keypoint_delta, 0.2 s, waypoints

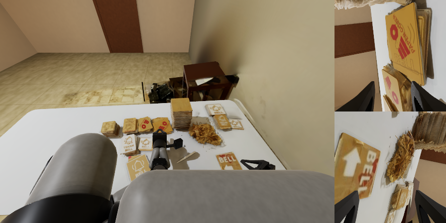R 324 521 173, -53 50 68, -31 -87 39, 59. L -40 543 356, -5 39 92, -1 92 -39, 38. Base. Camera 603, 0 72 69, 100 0 0

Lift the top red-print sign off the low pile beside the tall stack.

R500500500501504499498496502 L482494520524514490533508498 B500500500
